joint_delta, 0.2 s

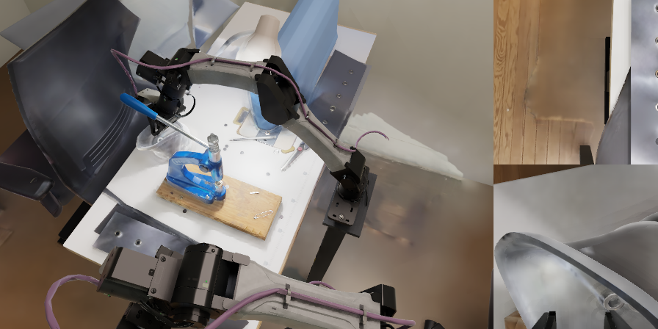R joints 2 140 131 -61 -18 14, 555 -163 124, 33 32 -89, -9 -92 -37, 22. L joints 13 73 91 -79 5 10, 270 278 323, 49 2 -87, 3 -100 0, 90. Camera 53 369 977, 22 -51 -83, -92 -39 0

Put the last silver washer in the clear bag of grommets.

R500500500499500500499
